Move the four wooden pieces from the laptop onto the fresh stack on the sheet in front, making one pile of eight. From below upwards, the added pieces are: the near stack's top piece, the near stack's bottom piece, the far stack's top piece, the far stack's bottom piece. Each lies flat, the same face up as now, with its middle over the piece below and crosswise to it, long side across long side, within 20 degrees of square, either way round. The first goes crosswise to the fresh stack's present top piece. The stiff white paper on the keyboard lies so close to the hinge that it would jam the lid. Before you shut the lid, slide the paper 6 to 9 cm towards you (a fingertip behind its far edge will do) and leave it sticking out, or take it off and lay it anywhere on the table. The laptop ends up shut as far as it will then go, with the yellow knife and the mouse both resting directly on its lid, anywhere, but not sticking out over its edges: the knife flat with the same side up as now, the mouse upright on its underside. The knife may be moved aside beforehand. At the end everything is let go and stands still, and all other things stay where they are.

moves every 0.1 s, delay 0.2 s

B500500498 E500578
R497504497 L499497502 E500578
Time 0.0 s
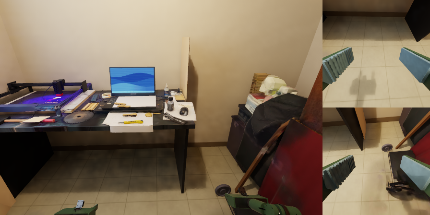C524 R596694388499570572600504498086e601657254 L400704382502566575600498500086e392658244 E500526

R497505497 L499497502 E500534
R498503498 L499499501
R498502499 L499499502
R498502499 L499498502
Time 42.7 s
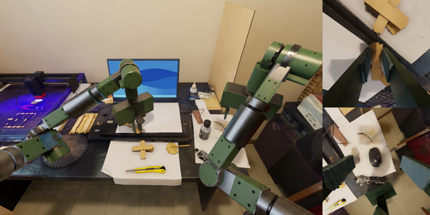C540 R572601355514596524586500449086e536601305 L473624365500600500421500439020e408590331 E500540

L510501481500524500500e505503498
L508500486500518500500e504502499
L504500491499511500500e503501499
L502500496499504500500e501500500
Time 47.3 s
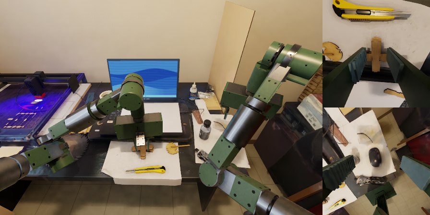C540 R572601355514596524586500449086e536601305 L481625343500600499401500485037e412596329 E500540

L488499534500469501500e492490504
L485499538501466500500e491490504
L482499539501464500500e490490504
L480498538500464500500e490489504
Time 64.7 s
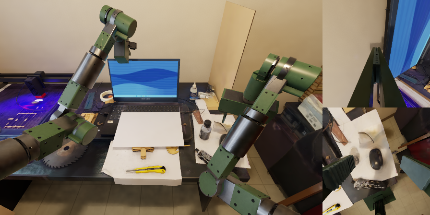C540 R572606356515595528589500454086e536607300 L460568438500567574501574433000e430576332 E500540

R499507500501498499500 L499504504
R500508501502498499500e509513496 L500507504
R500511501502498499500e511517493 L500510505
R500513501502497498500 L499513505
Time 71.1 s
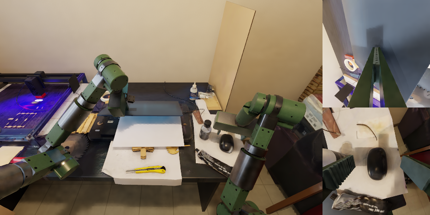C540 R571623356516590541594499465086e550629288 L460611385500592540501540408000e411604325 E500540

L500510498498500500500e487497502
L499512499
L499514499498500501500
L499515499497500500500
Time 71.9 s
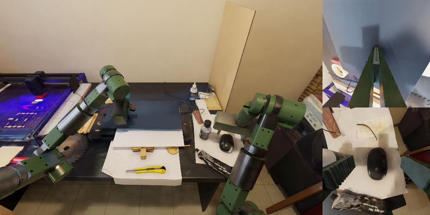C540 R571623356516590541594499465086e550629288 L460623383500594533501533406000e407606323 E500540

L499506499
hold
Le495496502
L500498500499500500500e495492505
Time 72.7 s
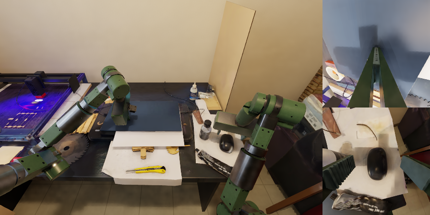C540 R571623356516590541594499465086e550629288 L460625383500596529501529404000e405604325 E500540

L500494500498500500540e495487507
L500494500498500500529e493485507
L499494501498500500509
L500495500
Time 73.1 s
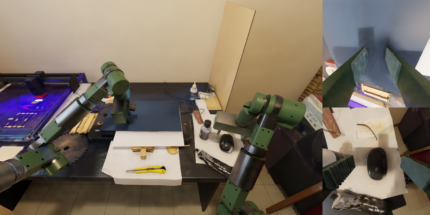C540 R571623356516590541594499465086e550629288 L460623383500596526500526404037e404601326 E500540

L500495500
L500495500499500500500e495489505
L500495500498500500500e494487506
L499495501
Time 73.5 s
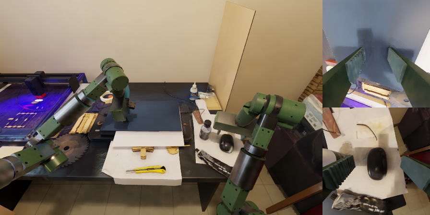C540 R571623356516590541594499465086e550629288 L459621383500597525501525403042e404599327 E500540

L500495500499500500500
L500495500498500500500
L500495500
L500495500499500500500e496489504
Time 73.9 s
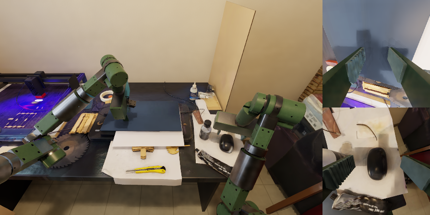C540 R571623356516590541594499465086e550629288 L460619383500597522500522403042e402595329 E500540

L500496500e494488504
L498497501
hold
hold
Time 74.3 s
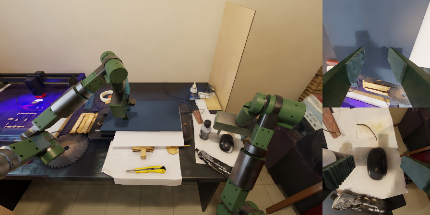C540 R571623356516590541594499465086e550629288 L460617383500598521500521402042e402592330 E500540

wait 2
L504501496499499500500e503499500
L514503485498499500500e507501500
L527506470496500499500e512504499
L537508455495500498500e517506498
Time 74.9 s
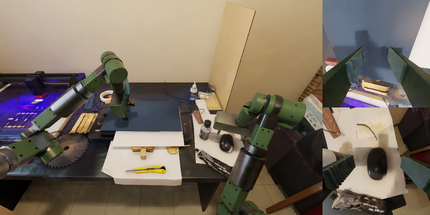C540 R571623356516590541594499465086e550629288 L461618382500598520502520402042e402592330 E500540

L541510444494500498500e520508497
L540510437493500499500e522508496
L536509433492500500500e524508495
L531508433493500500500e524508495
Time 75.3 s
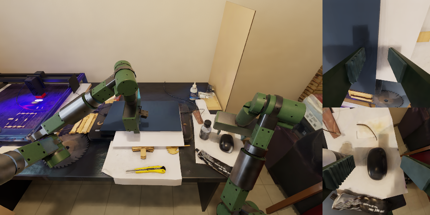C540 R571623356516590541594499465086e550629288 L476621362502599513504513401042e409594330 E500540

L524506437494501501500e521507494
L516504446495501502500e519505495
L510503459496501502500e515504496
L506502475e509502497
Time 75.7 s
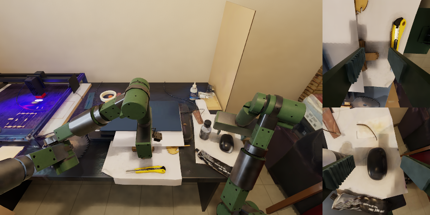C540 R571623356516590541594499465086e550629288 L488624335501600503504503400042e418597328 E500540

L502500491e503501499
hold
hold
hold
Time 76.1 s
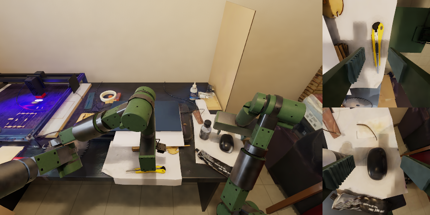C540 R571623356516590541594499465086e550629288 L490625326499600500503500400042e421598327 E500540

hold
R500504500 L500504499
R500508500501499500500 L500508500
R500509500 L500509500
R500508499 L500508500
R500508499 L500507500
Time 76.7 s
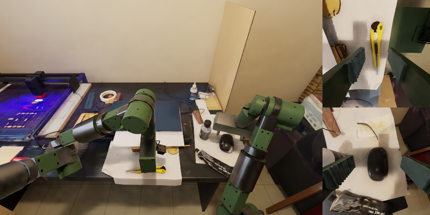C540 R570624357516590542594499466086e550630286 L490627326499600500503500400042e421599326 E500540

R500507500 L500507500
R500506500e507504498 L500506500
R500505500e508505499 L500505500
R501505499499499500500 L500505500
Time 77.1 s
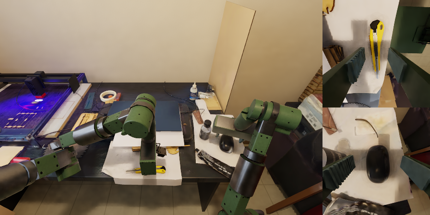C540 R570627357516589542594500466086e550632284 L490630326499600500503500400042e420601326 E500540

R500504499 L500504500
R500504500 L500504500
R500504500 L500504500
R500504500 L499504500
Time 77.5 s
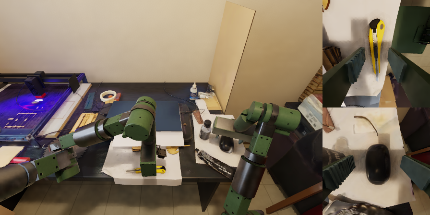C540 R571629357515589542594500466086e552633283 L490631326499600500503500400042e420602325 E500540

R500504500 L499504500
R500504499e508505498 L500504500e503508495
R501504499e509505498 L500504500e503509494
R501504500 L501504500
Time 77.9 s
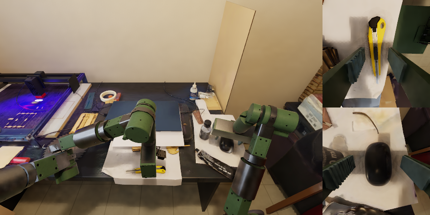C540 R570631356515590542594500467086e552634282 L490633326499600500503500400042e419603325 E500540

R500504500500499500500 L500504500
R500504500 L500503500
R500502500
hold
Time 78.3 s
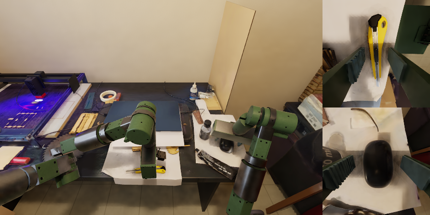C540 R570633356515590542594500467086e554636281 L490635326499600500503500400042e420605323 E500540

hold
hold
R500500500500500500460 L500500500500500500466
R500500500500500500460 L500500500500500500466
R500500500500500500472 L500500500500500500482
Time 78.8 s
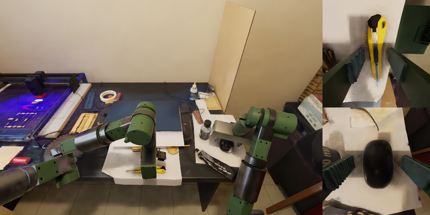C540 R570633356515590542595500467078e554636280 L490635326499600500503500400034e420606323 E500540

R500500500500500500486 L500500500500500500493
R500500500500500500486 L500499500500500500493
R500500500500500500486 L500499500500500500494
R500493500 L500494500
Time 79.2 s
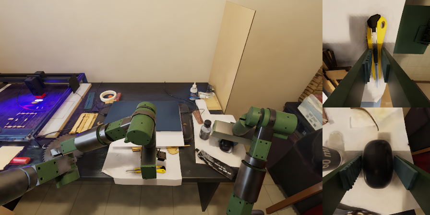C540 R570633356515590542595500467057e554636280 L490636326500600500503500400016e420606323 E500540

R500487501 L500488500
R500485502 L500485500
R500485502 L501485500
R499489505500498500490 L500486500
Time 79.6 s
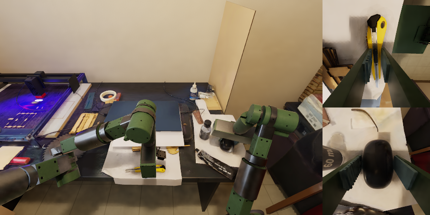C540 R571631356515590541595500467057e554635283 L490633326499600500503500400016e420605324 E500540

R499492508500496500490 L500487500
R499494507500496500490 L501490500
R499496506500497500490 L500493500e497488507
R498496509500496500490 L500490500e496484508
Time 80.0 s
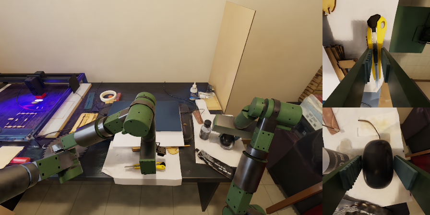C540 R570626358513590542596500471057e555632287 L490628326499600500503500400016e422602325 E500540

R498496512500494500490 L499486501
R498496514499494501490 L500485501
R498496514499494501490 L500485500
R498496511500495500490 L500488500e499485507
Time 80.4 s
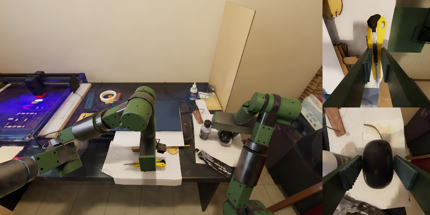C540 R569625361510590542597500477057e555631290 L490625326499600500503500400016e421597327 E500540

R499497509500496500490 L501493500e496487506
R499497509500496500490 L500497501
R499496511499495500490
R498496513499494500490
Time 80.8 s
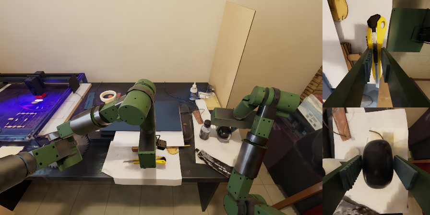C540 R568624367506591542599500485057e557628294 L490620326500600500503500400016e422593329 E500540

R498496514500494500490
R498496514500494500490
R498496514499494500490
R498496512499494501490
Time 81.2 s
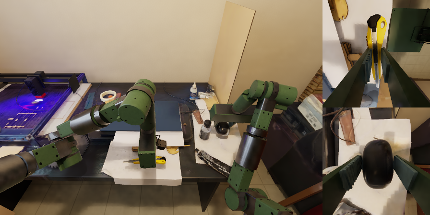C540 R567623371503591541600500493057e558626298 L490620326499600500503500400016e422593329 E500540

R498495512500494501490
R498495513500494500490
R498496513499494500490
R498496513499495500490
